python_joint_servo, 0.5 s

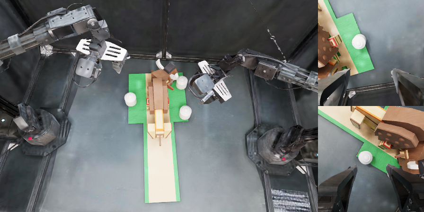R joints -31 -14 26 25 59 -83, 124 -130 192, -13 48 -87, 76 61 22, 54. L joints 30 -6 1 1 94 130, 167 180 257, 1 -1 -100, 21 98 -1, 62. Camera -260 -17 867, 44 2 -90, 8 -100 1
right.servo_j([-0.547, -0.245, 0.448, 0.432, 1.026, -1.454])
right.gripper.move(0.054)
left.servo_j([0.518, -0.098, 0.009, 0.019, 1.632, 2.273])
left.gripper.move(0.062)

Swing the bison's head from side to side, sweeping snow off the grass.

right.servo_j([-0.878, -0.311, 0.594, 0.780, 1.054, -1.642])
left.servo_j([0.518, -0.086, 0.012, 0.021, 1.635, 2.277])
left.gripper.move(0.063)
